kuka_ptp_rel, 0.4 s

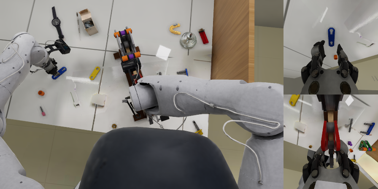R joints 29 -90 -41 -99 67 42 12, 388 42 161, 30 13 -95, 42 -91 1, 33. L joints 18 -40 -2 -55 21 -34 -59, 456 454 52, 0 1 -100, -66 -75 -1, 38. Camera 177 14 1030, 21 2 -98, 11 -99 0

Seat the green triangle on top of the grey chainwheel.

R: PTP_REL {A1 0.18, A2 -0.24, A3 -0.07, A4 0.20, A5 0.00, A6 0.17, A7 0.07}
R: GRIP(43.6)
L: GRIP(38.8)
